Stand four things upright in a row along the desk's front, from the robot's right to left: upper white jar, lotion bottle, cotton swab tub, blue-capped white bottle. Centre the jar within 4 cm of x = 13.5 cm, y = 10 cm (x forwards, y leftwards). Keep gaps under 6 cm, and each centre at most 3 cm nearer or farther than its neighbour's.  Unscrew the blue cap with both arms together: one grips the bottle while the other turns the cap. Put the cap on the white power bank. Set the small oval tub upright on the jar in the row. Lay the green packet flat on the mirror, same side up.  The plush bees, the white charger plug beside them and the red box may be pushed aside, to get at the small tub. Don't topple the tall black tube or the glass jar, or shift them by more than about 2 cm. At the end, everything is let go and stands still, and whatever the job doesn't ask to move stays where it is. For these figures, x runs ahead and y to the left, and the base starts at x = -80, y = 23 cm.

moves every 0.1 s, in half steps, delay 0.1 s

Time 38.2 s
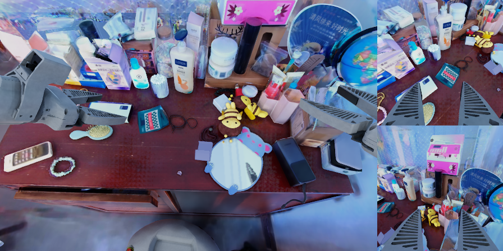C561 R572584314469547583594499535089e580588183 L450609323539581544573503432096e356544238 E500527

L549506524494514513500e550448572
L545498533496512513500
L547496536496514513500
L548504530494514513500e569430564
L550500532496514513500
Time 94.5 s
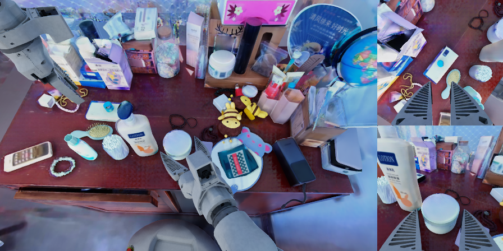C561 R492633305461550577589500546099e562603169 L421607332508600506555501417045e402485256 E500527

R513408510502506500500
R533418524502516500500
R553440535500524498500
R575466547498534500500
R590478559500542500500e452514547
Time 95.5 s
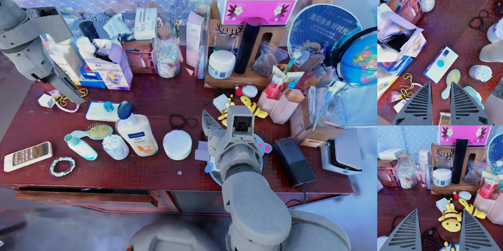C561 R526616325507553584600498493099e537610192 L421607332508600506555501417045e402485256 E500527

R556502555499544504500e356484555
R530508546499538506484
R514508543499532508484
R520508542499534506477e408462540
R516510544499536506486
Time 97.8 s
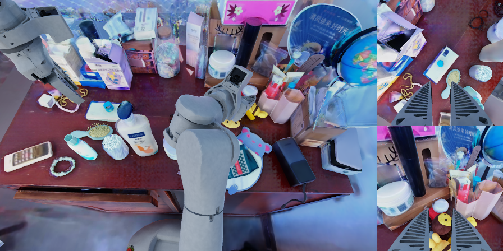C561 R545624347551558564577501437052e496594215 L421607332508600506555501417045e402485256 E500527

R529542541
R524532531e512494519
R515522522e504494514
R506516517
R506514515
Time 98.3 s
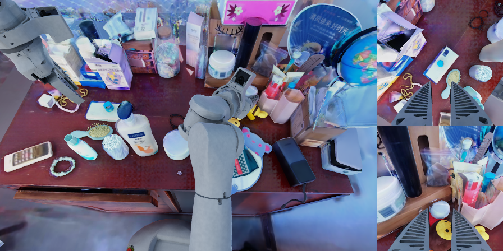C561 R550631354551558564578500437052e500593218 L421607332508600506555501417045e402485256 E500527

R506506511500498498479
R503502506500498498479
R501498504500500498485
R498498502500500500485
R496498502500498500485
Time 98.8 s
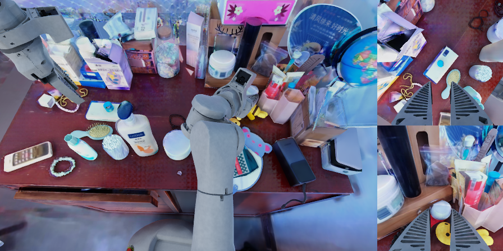C561 R551632355552557564578500437047e500593219 L421607332508600506555501417045e402485256 E500527

R496498502
R496500502
R496486502
R496472501
R489454493
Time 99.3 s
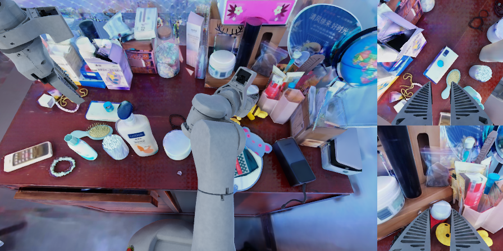C561 R551630355552557564578499438047e500593219 L421607332508600506555501417045e402485256 E500527

R484448488
R482458488
R485470490
R489486495
R492498499e488494498
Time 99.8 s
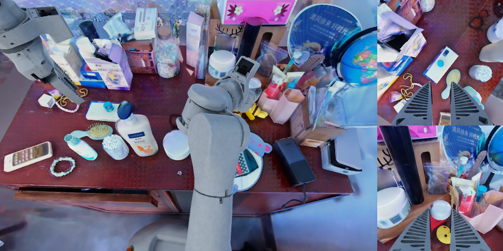C561 R549621352552557564578500437047e498591220 L421607332508600506555501417045e402485256 E500527

R494502499e490496499
R498504496
R499504496
R500504498
R500504498
R502504498
hold
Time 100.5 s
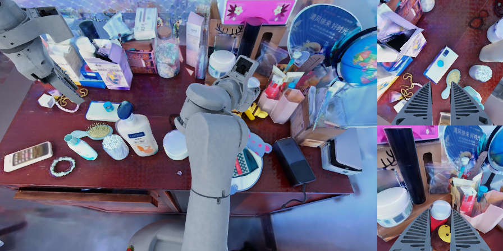C561 R548621352551557564578500438047e496591219 L421607332508600506555501417045e402485256 E500527

hold
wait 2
R491496491500496500490
R482492484502492500490
R456484469502482498490
R442482455502474498490
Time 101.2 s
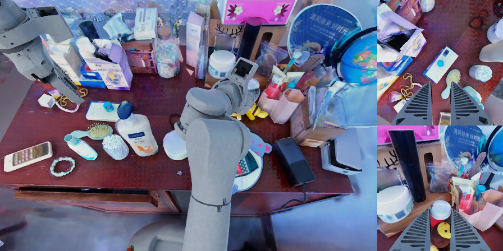C561 R545619349548556567582500442047e496594214 L421607332508600506555501417045e402485256 E500527

R428484439502472498490
R420486428502472498490
R407496419500476500490
R400502414498478500490
R396506413498480500490
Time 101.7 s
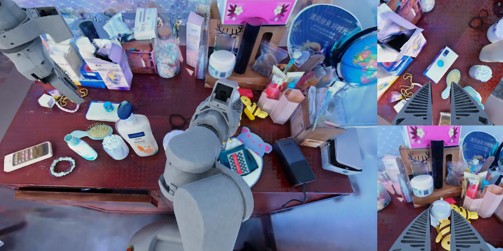C561 R527615333534555577592499460047e494600199 L421607332508600506555501417045e402485256 E500527

R398506412498482502490e466502406
R398508410496484502490e465496404
R395508409497484504490
R406512415496484502490
R413518419496484501490
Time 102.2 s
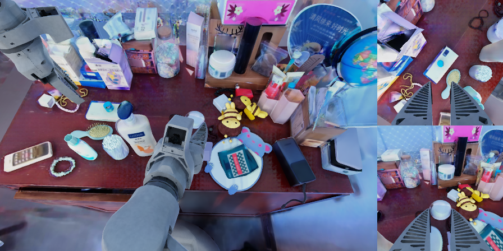C561 R498615310519556580597500476047e489601175 L421607332508600506555501417045e402485256 E500527

R445536447498490500490e502496425
R479552475e511500442
R487546490
R493530495
R496512501500498498517
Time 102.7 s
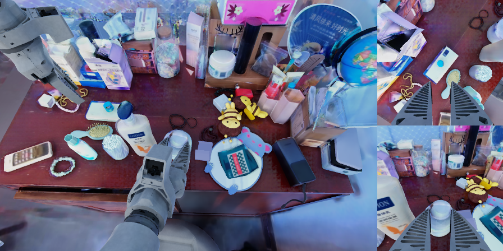C561 R491623303516557581598500480047e490601163 L421607332508600506555501417045e402485256 E500527

R498506500500500498517
R498500502500500500514
hold
hold
hold
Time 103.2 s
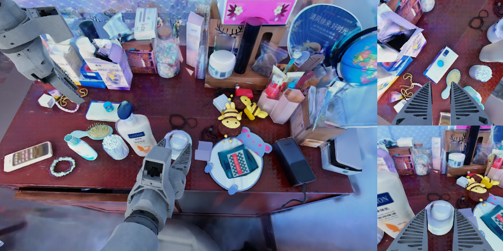C561 R491624303516557580598500481062e491602162 L421607332508600506555501417045e402485256 E500527

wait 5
R502480498
R501460496
R518440496508496499500
R534432496516492498500
R560430498524486495500
R579432500531482494500
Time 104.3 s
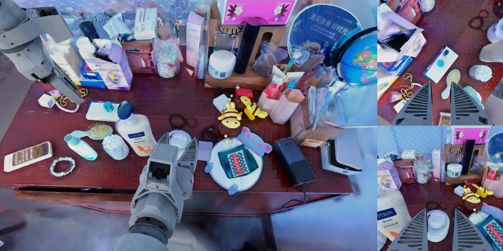C561 R496612302513551585599501485062e495603162 L421607332508600506555501417045e402485256 E500527

R574440498529482494500
R558454495523484493500
R536472495516488496500
R519484493510492497500
R505496495
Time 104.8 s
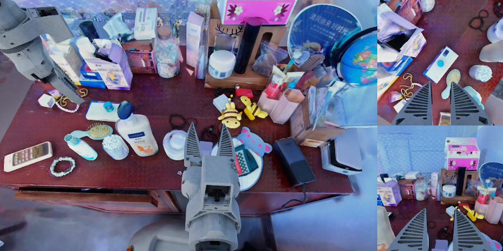C561 R511599303504532595600499496062e519609154 L421607332508600506555501417045e402485256 E500527

hold
R498502498
R498504498
R498504498
hold
hold
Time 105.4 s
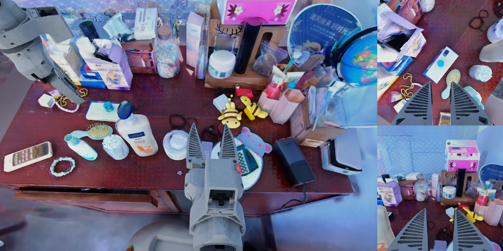C561 R512598302503531595600498498062e522609152 L421607332508600506555501417045e402485256 E500527

hold
hold
hold
hold
hold
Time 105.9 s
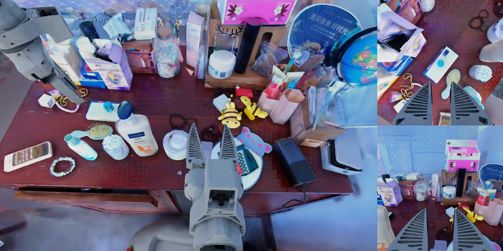C561 R512598302503531595600498498062e522609152 L421607332508600506555501417045e402485256 E500527

hold
hold
hold
hold
hold
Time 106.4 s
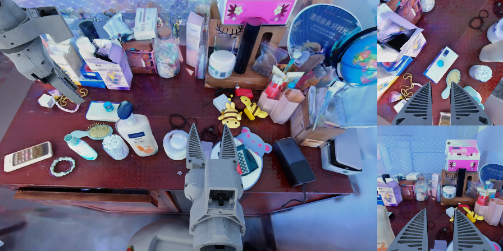C561 R512598302503531595600498498062e522609152 L421607332508600506555501417045e402485256 E500527

done
